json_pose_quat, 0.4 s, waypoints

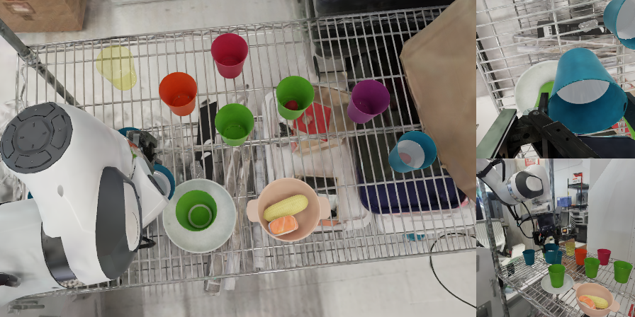R 681 125 147, 5 -12 -99, 99 -16 7, 75. Camera 531 -2 855, 25 -2 -97, -8 -100 0
{"arm": {"position": [0.681, 0.125, 0.147], "rotation": [0.063, 0.760, 0.646, -0.020], "gripper": 0.075}}

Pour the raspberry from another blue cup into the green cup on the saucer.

{"arm": {"position": [0.676, 0.115, 0.154], "rotation": [0.029, 0.762, 0.640, 0.087], "gripper": 0.035}}
